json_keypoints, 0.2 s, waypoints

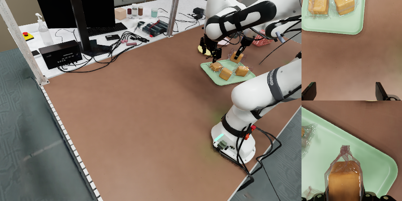R 342 -111 99, 4 -1 -100, 19 -98 2, 42. L 338 351 253, -7 -30 -95, -97 25 0, 89. Camera -44 1165 767, 47 -48 -75, -63 -77 10
{"right": {"points": [336.5, -109.4, 218.8, 336.1, -80.6, 98.3, 347.6, -141.3, 99.6]}, "left": {"points": [347.2, 387.0, 367.3, 285.6, 363.9, 253.1, 391.0, 337.2, 253.4]}}

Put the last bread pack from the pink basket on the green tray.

{"right": {"points": [345.1, -93.5, 186.7, 344.9, -66.7, 65.7, 356.5, -127.4, 68.0]}, "left": {"points": [347.1, 387.0, 367.2, 285.6, 364.0, 253.0, 391.0, 337.1, 253.4]}}
